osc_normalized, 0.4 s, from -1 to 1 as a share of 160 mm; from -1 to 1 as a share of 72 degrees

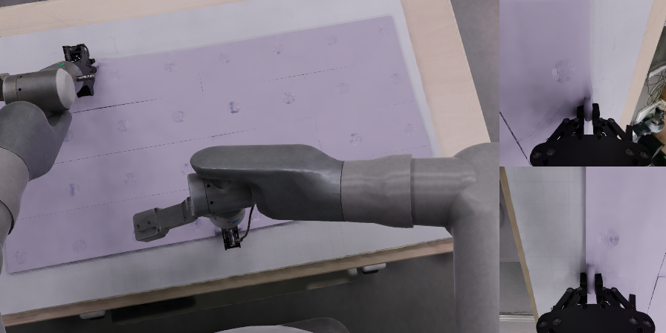R 350 -6 16, 0 0 -100, 100 2 0, 9. L 680 197 23, 53 -14 -83, 84 1 54, 9. Camera 119 -4 1126, 29 -5 -96, -16 -99 0

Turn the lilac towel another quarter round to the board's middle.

[-0.005, 0.003, 0.014, 0.001, -0.001, 0.000, -0.14, -0.005, -0.003, 0.002, 0.000, 0.003, -0.002, -0.14]
